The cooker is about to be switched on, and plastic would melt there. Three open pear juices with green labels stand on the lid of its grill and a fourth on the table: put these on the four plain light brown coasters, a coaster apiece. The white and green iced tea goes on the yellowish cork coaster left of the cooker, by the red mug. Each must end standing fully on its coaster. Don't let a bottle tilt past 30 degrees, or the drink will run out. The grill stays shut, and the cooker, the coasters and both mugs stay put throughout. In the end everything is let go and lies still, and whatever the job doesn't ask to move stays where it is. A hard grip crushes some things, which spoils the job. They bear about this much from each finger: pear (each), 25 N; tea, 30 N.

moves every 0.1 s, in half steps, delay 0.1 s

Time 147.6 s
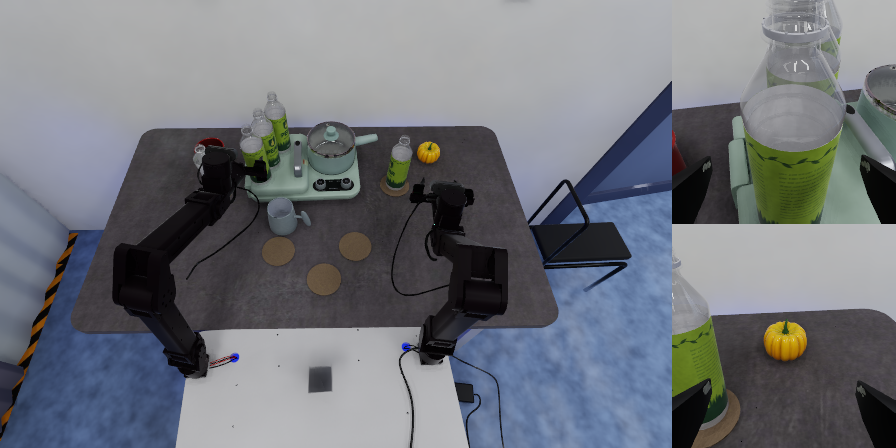C558 R577702417512523597599500488087 L439688426517534593598499482087

L508496501
L508496501
L508496499
L506498498
hold
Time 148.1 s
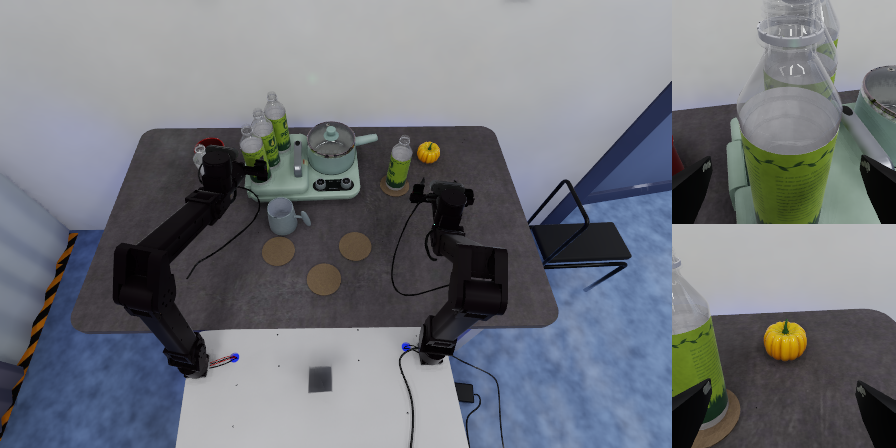C558 R577702417512523597599500488087 L439688427518533593598498481087

hold
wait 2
L503502514
L506504529
L509506541
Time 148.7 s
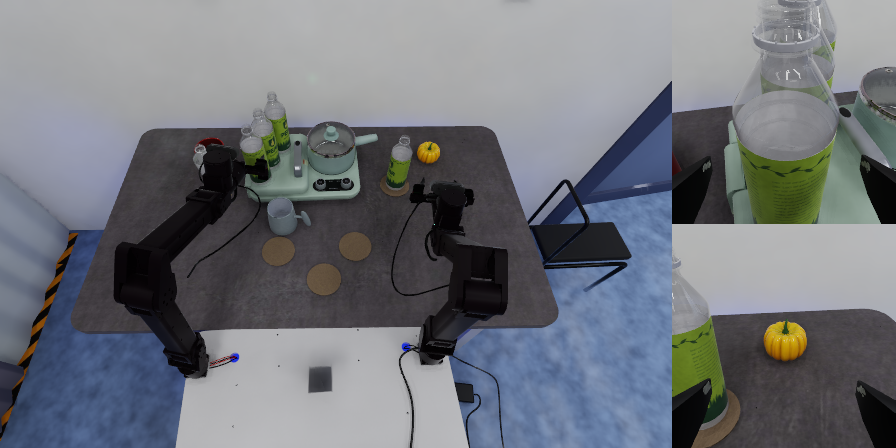C558 R577702417512523597599500488087 L440688428519533593598499481087

L511508545
L507504535500500500478
L504504524498500500478
L501500512498498500479
